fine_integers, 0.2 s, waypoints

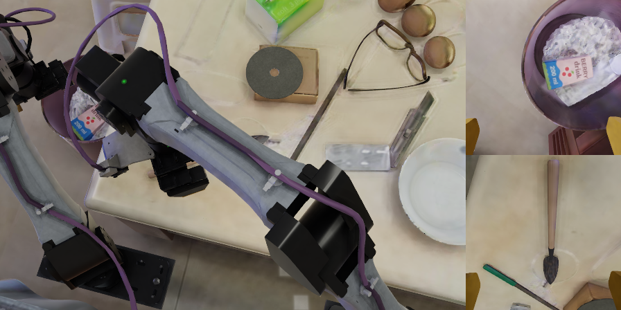R 194 147 566, 5 -9 -99, 84 54 -1, 92. L 306 516 311, 9 10 -99, 69 -72 -1, 92. Camera 1 5 1311, 27 8 -96, 25 -97 -1
19400,14694,56555,14710,26768,-907,9217,30577,51602,31092,-28539,-11455,-1850,9225

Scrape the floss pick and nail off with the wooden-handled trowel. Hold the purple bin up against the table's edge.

19346,14410,56602,14685,26668,-1064,9299,30792,51953,31372,-28173,-11582,-2141,9300
